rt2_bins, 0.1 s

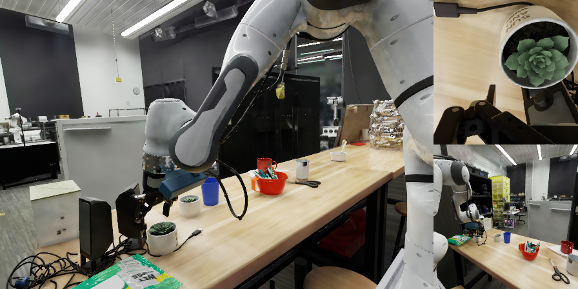R 541 315 66, 25 7 -97, -25 97 0, 88. Camera -23 545 351, 76 -64 -13, -65 -76 -5

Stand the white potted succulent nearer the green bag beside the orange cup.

0 128 128 126 128 128 128 1
